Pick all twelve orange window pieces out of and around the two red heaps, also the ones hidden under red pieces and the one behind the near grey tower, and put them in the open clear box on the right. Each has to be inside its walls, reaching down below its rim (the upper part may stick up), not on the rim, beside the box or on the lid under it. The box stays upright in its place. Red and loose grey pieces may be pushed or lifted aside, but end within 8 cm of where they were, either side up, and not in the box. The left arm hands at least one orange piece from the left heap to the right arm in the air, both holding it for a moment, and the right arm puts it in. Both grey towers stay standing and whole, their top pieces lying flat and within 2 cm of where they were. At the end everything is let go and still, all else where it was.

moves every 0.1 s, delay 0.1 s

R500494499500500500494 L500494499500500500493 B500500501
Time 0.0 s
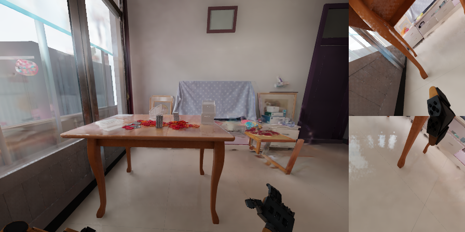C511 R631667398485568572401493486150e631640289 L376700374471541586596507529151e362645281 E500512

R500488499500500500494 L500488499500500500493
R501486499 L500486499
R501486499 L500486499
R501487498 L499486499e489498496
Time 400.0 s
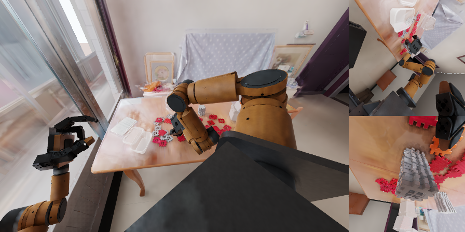C542 R517663402550582527489537408070e504575359 L415590325597498525475490596069e394634202 E462542

R501506500
R501504500
R496502499
R491501498
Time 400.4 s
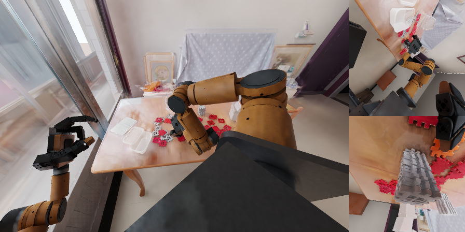C542 R516665402551582528489538408069e504576358 L415590325597498525475490596069e394634202 E462542

R488501498
R486501499
R488501499
R488500499e501499505
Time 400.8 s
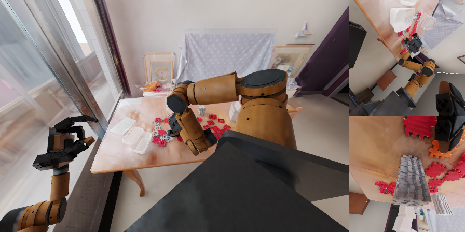C542 R511665402551582528489538408069e504574358 L415590325597498525475490596069e394634202 E462542

R487500499e501499506
R488501500
R487501500
R486500500
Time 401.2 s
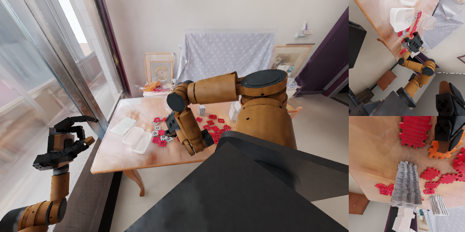C542 R506665402551582528489538408069e504573359 L415590325597498525475490596069e394634202 E462542

R488500500
R488501501e502500506
R487501502e502500508
R489501503
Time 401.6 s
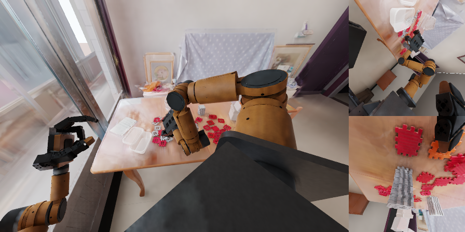C542 R501665403551582528489538408069e504572359 L415590325597498525475490596069e394634202 E462542

R489500503
R489500503
R493494501500499501500
R498488500
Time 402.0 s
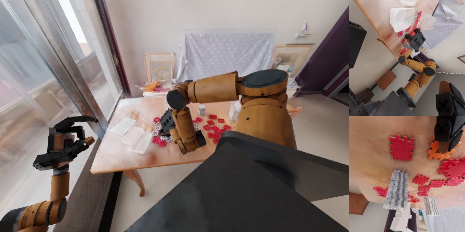C542 R497664403550582528490537408069e504571361 L415590325597498525475490596069e394634202 E462542

R500487500499499501500e501489509
R501491496496497506500e503491513
R503495494494495510500
R504498494494495510500
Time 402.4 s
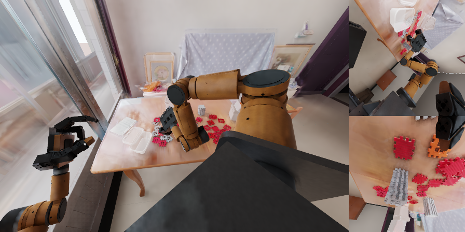C542 R497660402541588525491531405069e505567364 L415590325597498525475490596069e394634202 E462542

R504501494494495509500
R504502494495495507500
R504502495496496507500
R503502496496497507500e499502496
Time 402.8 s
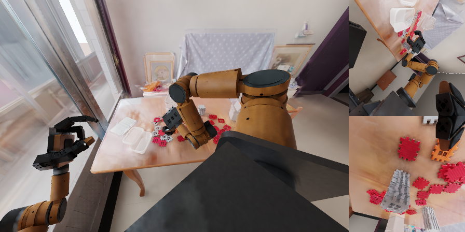C542 R498661399526594520494522403069e506567367 L415590325597498525475490596069e394634202 E462542

R504503496496497505500e498501494
R502501496497496505500
R502502497498498504500
R502502498498498503500
